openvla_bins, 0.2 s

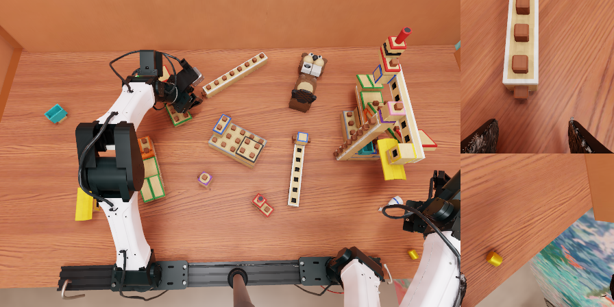R 486 163 590, 64 31 70, 72 7 -69, 96. L -114 -186 855, 56 -10 82, 58 76 -30, 52. Camera 796, 0 -34 -94

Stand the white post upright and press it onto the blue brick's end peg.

129 128 124 129 133 128 254 128 127 129 130 128 127 137
